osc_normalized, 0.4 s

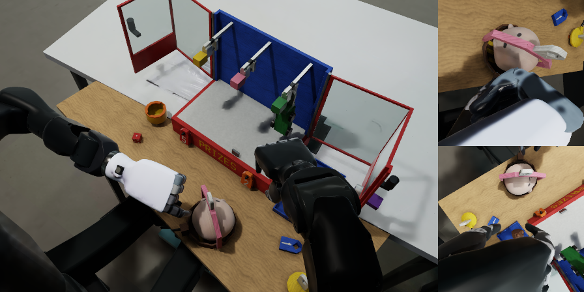R 436 -194 224, -14 10 -98, 52 86 1, 39, tips -22 103 165, -24 160 181, -27 98 112, -47 103 114, -63 103 107. L 331 -77 102, 12 -44 -89, -7 -90 43, 32, tips 48 107 158, 49 163 163, 42 111 102, 62 113 95, 78 117 89. Camera 156 -340 821, 40 37 -84, 68 -74 0

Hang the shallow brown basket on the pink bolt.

[0.001, 0.000, -0.003, 0.000, 0.001, 0.003, -0.24, 0.000, 0.000, 0.000, 0.000, 0.000, 0.000, 0.000, 0.000, 0.000, 0.000, 0.000, 0.000, 0.000, 0.000, 0.000, 0.068, 0.038, 0.015, -0.170, 0.421, 0.052, 0.19, 0.000, 0.000, 0.000, 0.000, 0.000, 0.000, 0.000, 0.000, 0.000, 0.000, 0.000, 0.000, 0.000, 0.000, 0.000]
